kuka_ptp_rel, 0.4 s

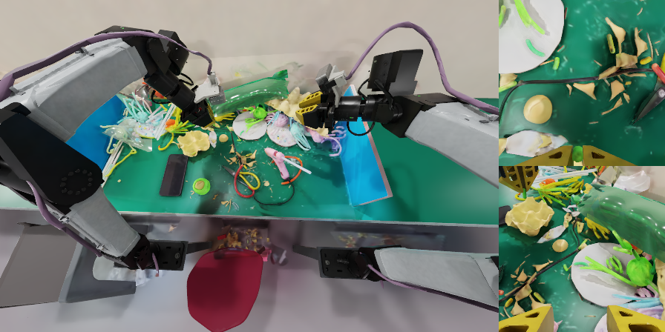R joints 7 90 67 -17 -53 -34, 383 -128 221, 35 85 -39, 92 -38 0, 29. L joints -13 115 107 -73 28 60, 387 136 163, 2 -49 -87, -97 -22 10, 5. Camera 57 -3 550, 42 3 -91, 4 -100 -2

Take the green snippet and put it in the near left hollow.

R: PTP_REL {A1 -5.37, A2 -2.00, A3 1.71, A4 -7.20, A5 -0.14, A6 -3.60}
R: GRIP(29.3)
L: PTP_REL {A1 -0.79, A2 0.29, A3 -5.06, A4 -1.47, A5 -17.05, A6 -10.99}
L: GRIP(0.5)
